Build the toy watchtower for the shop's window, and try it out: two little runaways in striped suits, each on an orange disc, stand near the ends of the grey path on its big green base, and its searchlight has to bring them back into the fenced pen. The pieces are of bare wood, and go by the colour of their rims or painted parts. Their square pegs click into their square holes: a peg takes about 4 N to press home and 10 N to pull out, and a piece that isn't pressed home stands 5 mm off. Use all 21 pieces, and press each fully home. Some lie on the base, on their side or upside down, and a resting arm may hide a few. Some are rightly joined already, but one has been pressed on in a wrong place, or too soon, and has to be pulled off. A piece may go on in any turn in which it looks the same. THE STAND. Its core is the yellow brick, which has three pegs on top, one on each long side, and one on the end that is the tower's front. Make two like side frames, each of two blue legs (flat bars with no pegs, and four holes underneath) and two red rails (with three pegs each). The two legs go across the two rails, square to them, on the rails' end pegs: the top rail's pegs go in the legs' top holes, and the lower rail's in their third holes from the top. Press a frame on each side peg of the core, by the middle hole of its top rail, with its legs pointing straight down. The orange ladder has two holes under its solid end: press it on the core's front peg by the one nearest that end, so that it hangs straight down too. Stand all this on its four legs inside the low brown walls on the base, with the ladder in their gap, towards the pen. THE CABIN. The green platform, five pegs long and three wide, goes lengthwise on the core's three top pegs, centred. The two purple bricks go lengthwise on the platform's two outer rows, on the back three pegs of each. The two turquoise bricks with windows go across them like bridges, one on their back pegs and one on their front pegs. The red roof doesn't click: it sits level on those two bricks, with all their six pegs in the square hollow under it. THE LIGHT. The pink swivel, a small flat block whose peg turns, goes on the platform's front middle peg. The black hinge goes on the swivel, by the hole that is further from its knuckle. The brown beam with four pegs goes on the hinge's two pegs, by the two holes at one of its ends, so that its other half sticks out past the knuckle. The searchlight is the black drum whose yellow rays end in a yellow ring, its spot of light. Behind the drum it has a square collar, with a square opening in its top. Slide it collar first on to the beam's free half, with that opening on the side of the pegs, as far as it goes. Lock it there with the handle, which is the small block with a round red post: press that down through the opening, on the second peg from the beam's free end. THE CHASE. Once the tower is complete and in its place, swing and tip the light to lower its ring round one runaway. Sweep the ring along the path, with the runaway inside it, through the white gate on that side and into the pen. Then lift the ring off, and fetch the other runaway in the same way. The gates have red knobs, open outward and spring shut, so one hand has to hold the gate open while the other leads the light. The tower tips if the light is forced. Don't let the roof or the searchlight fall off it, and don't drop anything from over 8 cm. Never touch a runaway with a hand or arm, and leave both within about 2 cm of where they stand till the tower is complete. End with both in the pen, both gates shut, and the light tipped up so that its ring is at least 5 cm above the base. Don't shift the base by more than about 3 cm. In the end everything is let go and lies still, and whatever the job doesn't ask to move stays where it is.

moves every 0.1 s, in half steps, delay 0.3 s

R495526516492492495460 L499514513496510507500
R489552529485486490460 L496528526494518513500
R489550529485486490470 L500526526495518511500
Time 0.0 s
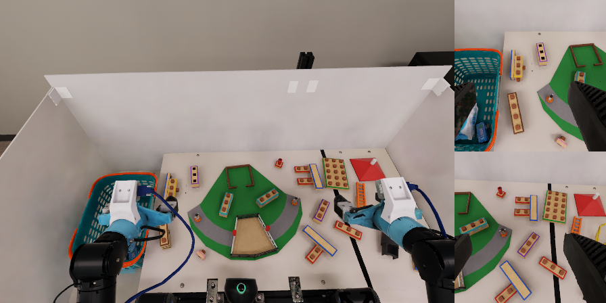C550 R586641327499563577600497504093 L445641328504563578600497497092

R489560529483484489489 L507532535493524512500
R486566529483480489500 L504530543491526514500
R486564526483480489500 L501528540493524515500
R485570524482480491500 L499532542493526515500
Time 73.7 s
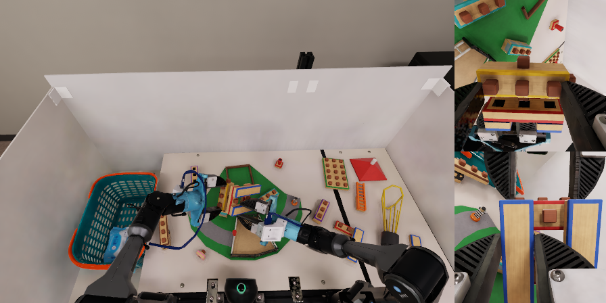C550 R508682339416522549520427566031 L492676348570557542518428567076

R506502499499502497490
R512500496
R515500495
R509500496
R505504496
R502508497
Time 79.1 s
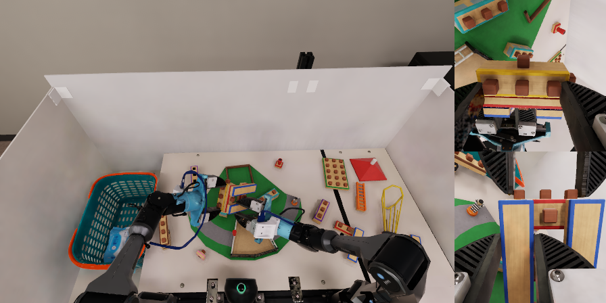C550 R505687343418524552521428566031 L492678349570558542519429567076

R505494496 L498494496
R504492493502498501490 L494498501502498501490
R505488489503498502490 L491500504
R505488489 L490500505
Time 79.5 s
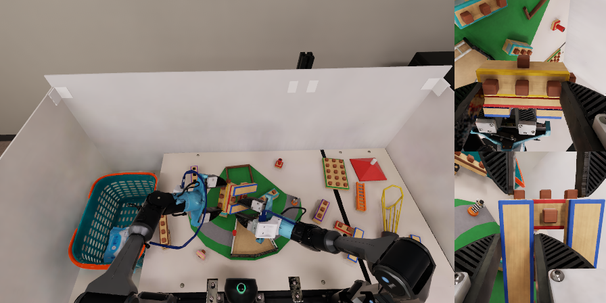C550 R506686343418525551520428567031 L492677348571558541518429568076

R505490489 L490500505
R505490492 L490502505
R504492493 L490502505
R504492493 L490504505
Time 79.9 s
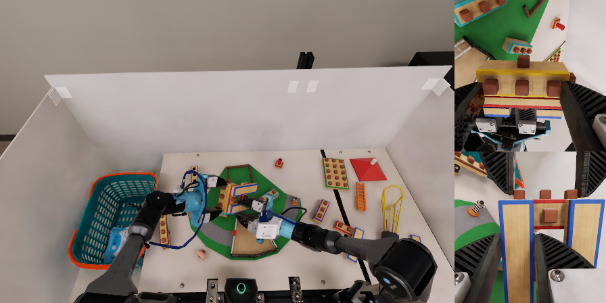C550 R506685342418524551520428566031 L493677348571557541518429568076

R503492492 L489504507
R501492494 L490504505
R500494496 L489504507
R499496497 L490504508
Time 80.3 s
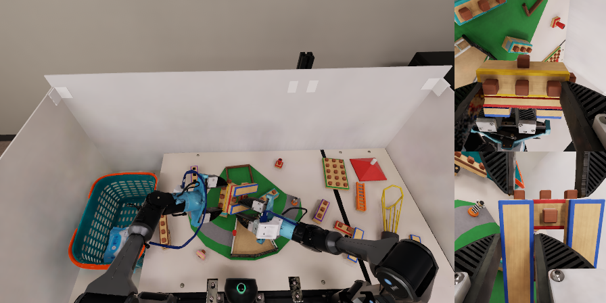C550 R506685342418524551520428566031 L493676348572557540519429568076

R499496497 L491506506
L491506506
L491506506
L493504507
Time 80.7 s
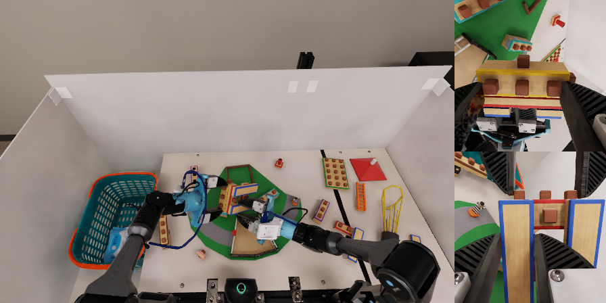C550 R506685342417524551520428566031 L493676347572557540519429567076

L493504507
R497500501 L496504502
R493500503 L500502500
R493500503500498500515
R496502502499500502515 L502500501
R512498496500500500513 L502500501
R529506492 L509496494
R552514481493504493500 L516492489497504493490
R567518472488504493500 L517492487497506493490
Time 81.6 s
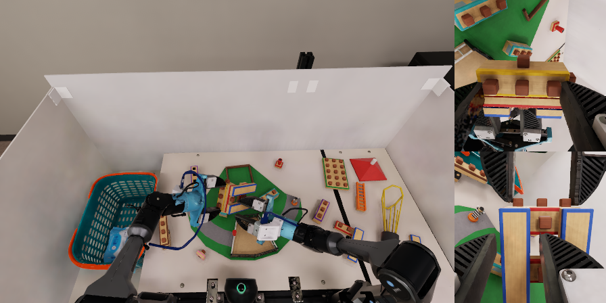C550 R505682341416520550520426564043 L491677349569558543519428567076

R562524506485516490500 L517492487497506493490
R551532544481528486500 L514492490497504493490
R554542576479536484500 L514490497504502505490
R562544589478540486500 L515488502510500514490
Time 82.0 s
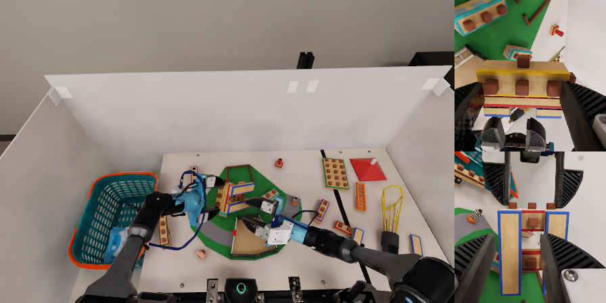C550 R512678337415518550521425563044 L491677349569558544519428567076

R566542591477540488500 L512486510517498522490
R572548585476540490500 L504484519524498522490
R578552579476540490500 L501484522529500521490
R583554575476538490500 L502484520532504520490
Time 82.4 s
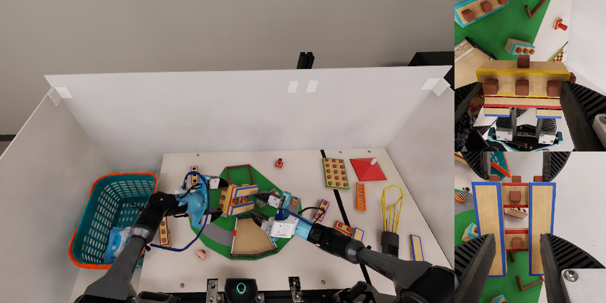C550 R519679345424524560526426563044 L494677347569560542522428566076

R582552573473540490500 L504484519534506521490
R582552573473540490500 L503484518536508522490
R576550564475538491500 L503486518535506520490
R581552563474538493500 L502486520535506520490
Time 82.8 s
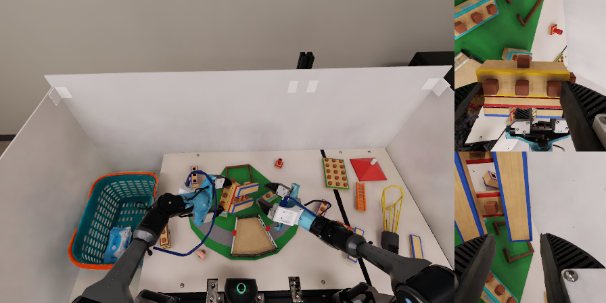C550 R530682356436530571534429562044 L496676349563561548530424557076

R586552559471538494500 L503484521537504521490
R580550553473536495500 L503484521535502520490
R583550548472538496500 L502480523537502521490
R588552544470538495500 L504478524538502519490
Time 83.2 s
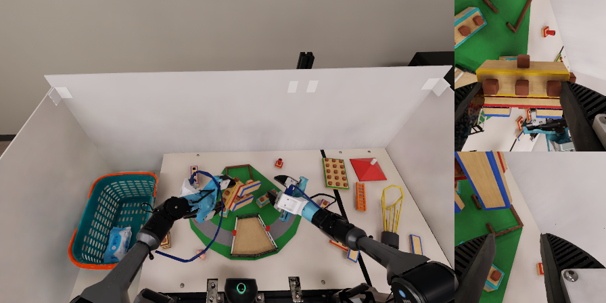C550 R540685365450537578543433560044 L498675350560559554540419544076

R584552539472536496500 L502478523536502518490
R587552534471538498500 L505476522537502516490
R591554531471538498500 L507476523540502516490
R583550526472536499500 L505474522538502514490
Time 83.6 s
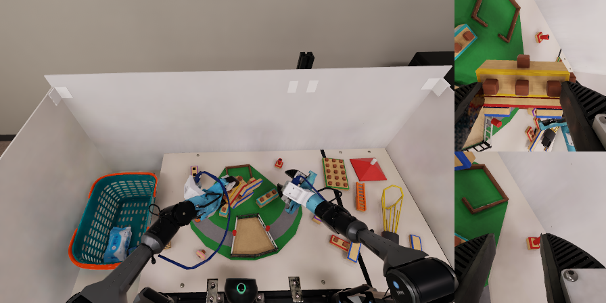C550 R552688372464545582552437558044 L499674352557556560549418530076

R588552522471538501500 L506474525540502516490
R593552518468540501500 L507472526543504515490
R581550513471534501500 L507474523540504516490
R585552508470536502500 L510474525543506515490
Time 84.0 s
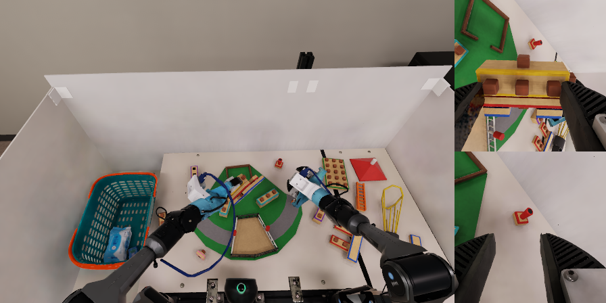C550 R564691377477552583560441553044 L501673354555551567555418517075

R589554504468538506500 L514474527544506516490
R580550501471534505500 L514474523540506511490
R581550494470536507500 L517472522540508508490
R586552490467540508500 L521468523544510509490
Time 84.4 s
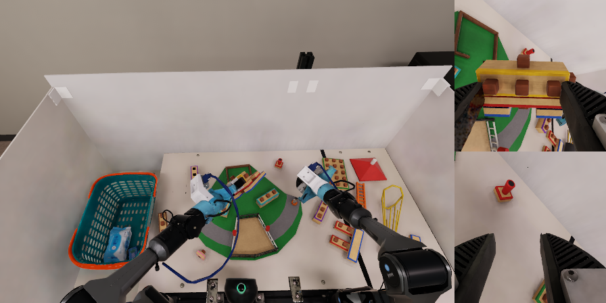C550 R576694381490559580569445548044 L503671356553543573562421501075

R573548489470534507500 L522470518538510507490
R574550483469536509500 L523466519543510506490
R582552478468538510500 L525464520546512505490
R565548479472532511500 L521466516540510504490
